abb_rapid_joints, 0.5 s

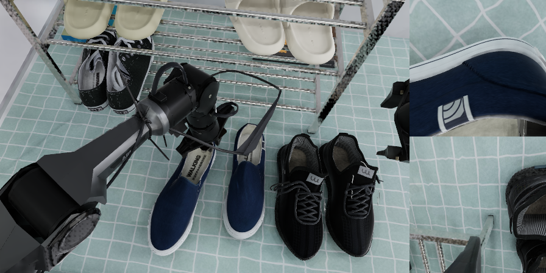R joints 3 99 -91 -1 68 98, 405 -280 196, 29 3 -96, -96 5 -29, 89. L joints -33 118 -102 -5 71 -81, 374 56 98, 6 -15 -99, 77 -63 14, 15. Camera 83 28 690, 46 6 -89, 14 -99 0
T_ROB_R: MoveAbsJ [3.0,99.4,-91.1,-1.4,68.3,97.7], vmax, fine, tool0;
T_ROB_R: g_MoveTo 89.4;
T_ROB_L: MoveAbsJ [-33.2,117.5,-101.9,-5.0,70.5,-80.6], vmax, fine, tool0;
T_ROB_L: g_MoveTo 14.9;

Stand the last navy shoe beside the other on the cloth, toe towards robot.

T_ROB_R: g_MoveTo 89.6;
T_ROB_L: MoveAbsJ [-30.0,122.4,-103.9,-8.1,68.4,-93.9], vmax, fine, tool0;
T_ROB_L: g_MoveTo 0.0;
